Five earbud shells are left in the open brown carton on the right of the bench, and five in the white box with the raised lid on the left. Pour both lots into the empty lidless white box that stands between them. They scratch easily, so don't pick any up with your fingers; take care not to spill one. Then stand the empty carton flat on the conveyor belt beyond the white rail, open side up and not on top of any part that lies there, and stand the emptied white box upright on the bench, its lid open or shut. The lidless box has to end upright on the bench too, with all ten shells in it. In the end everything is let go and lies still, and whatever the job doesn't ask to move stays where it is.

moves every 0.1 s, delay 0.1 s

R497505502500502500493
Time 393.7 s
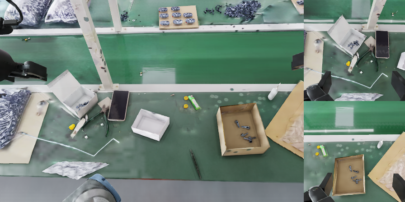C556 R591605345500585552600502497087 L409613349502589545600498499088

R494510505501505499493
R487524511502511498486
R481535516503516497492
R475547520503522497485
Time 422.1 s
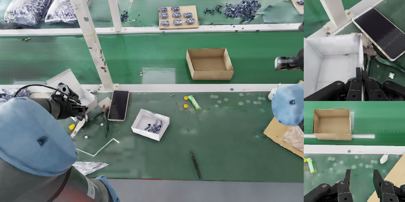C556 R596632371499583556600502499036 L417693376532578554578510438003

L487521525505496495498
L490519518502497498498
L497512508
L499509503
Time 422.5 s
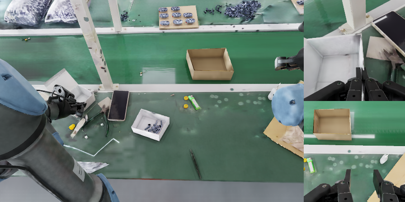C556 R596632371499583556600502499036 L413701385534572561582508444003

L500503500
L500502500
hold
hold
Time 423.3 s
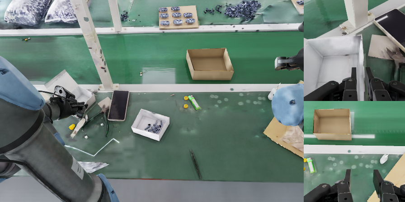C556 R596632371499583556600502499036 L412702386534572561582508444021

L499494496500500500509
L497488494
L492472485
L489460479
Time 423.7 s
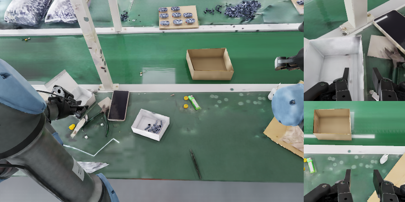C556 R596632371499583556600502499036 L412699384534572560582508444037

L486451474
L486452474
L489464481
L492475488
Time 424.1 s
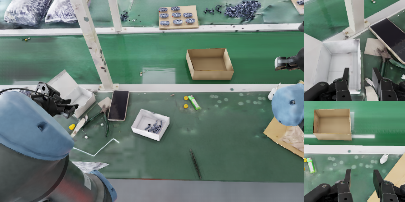C556 R596632371499583556600502499036 L407683375534572560582508444037

L497490495
L498495498
hold
hold
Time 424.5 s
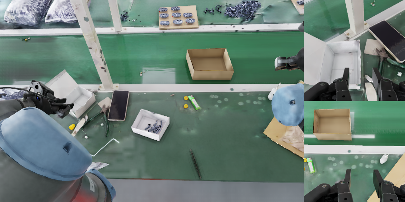C556 R596632371499583556600502499036 L406679373534572561582508444037

hold
hold
hold
hold
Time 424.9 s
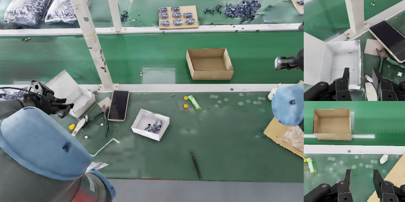C556 R596632371499583556600502499036 L406679373534572561582508444037

hold
hold
hold
hold
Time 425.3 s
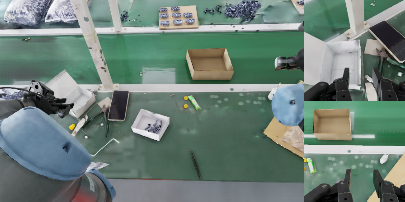C556 R596632371499583556600502499036 L405679373534572561582508444037

hold
hold
hold
hold
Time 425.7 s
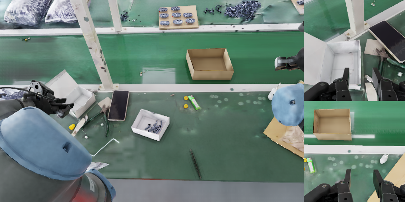C556 R596632371499583556600502499036 L405679373534572561582508444037

done
